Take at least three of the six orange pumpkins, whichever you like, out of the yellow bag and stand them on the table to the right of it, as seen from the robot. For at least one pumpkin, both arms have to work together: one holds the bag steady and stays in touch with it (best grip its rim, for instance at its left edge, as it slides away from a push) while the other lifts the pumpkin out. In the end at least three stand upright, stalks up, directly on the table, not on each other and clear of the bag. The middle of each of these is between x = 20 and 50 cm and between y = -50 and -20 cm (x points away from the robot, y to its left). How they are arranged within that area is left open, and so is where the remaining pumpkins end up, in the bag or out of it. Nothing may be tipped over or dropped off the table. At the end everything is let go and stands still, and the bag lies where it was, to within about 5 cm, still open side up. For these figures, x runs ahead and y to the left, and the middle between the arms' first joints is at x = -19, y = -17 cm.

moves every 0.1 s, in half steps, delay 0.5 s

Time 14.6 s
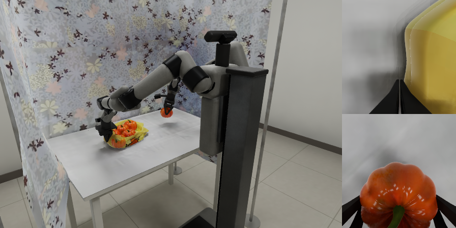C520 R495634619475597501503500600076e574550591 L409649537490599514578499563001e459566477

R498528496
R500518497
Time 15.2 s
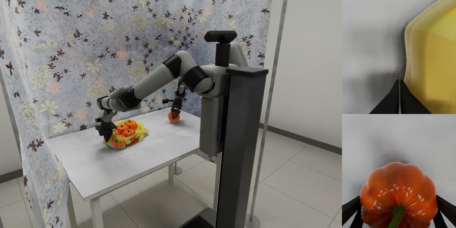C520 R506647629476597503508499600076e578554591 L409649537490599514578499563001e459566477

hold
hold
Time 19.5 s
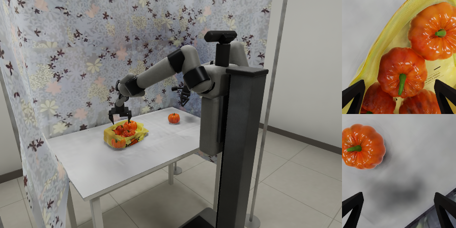C520 R522628645476597502508500600089e588540591 L423637573495597524598499521087e463557497

L503508503502500501478
L500504500500500500478
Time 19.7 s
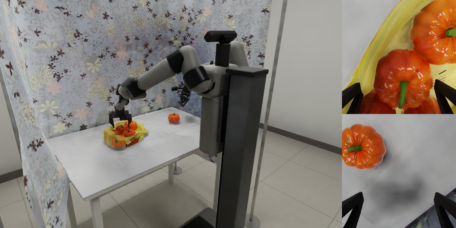C520 R522628645476597502508500600089e588540591 L423643572496597523598499521087e464560498

L500502500500500500489
L497500500500498500494
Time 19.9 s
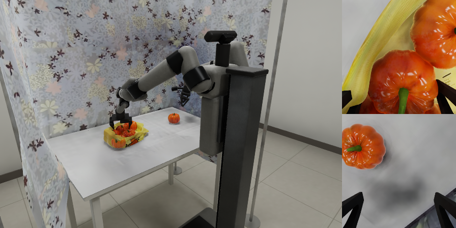C520 R522628645476597502508500600089e588540591 L423646572496597523598499521087e464562499

L497500500500498500494
L498502499500500500494
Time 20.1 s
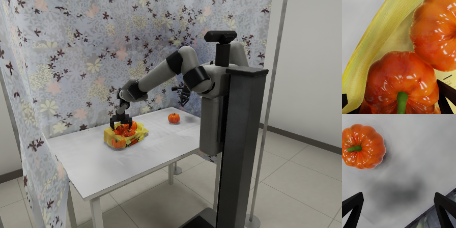C520 R522628645476597502508500600089e588540591 L424648572496597523598499521082e465562500

L498502499500500500504
hold
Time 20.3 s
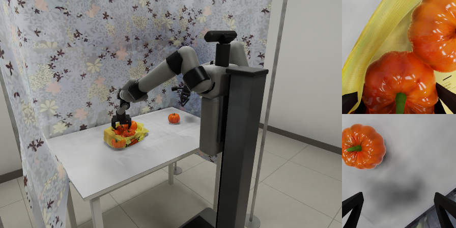C520 R522628645476597502508500600089e588540591 L424648573496597523598499520072e465563500

L499484502500500500490
L503470503
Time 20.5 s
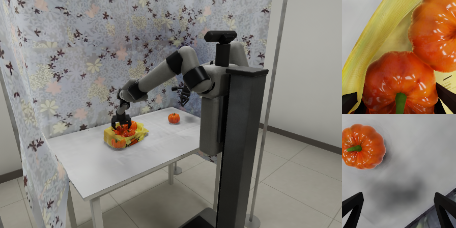C520 R522628645476597502508500600089e588540591 L424648573496597523598499521072e465563500

L509440508
L508416509
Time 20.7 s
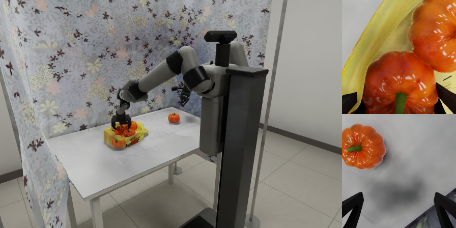C520 R522628645476597502508500600089e588540591 L424648573496597523598499521072e465563500

L529410527500500503490
L553416545500502503490
L580450566502506501490
